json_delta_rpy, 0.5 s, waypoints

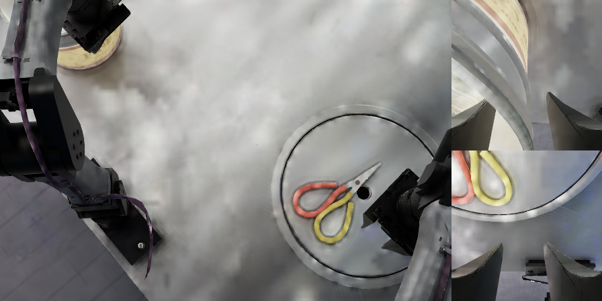R 319 -118 136, -2 -1 -100, 3 -100 1, 43. L 177 484 127, 18 10 -98, 4 -100 -9, 51. Camera 94 10 949, 15 17 -97, 75 -67 0

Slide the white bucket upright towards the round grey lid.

{"right": {"position": {"x": 0.0, "y": 0.0, "z": 0.1}, "grip": 0.50}, "left": {"position": {"x": 2.0, "y": -1.8, "z": -1.0}, "rotation": {"roll": -0.3, "pitch": 0.0, "yaw": 0.4}, "grip": 0.53}}
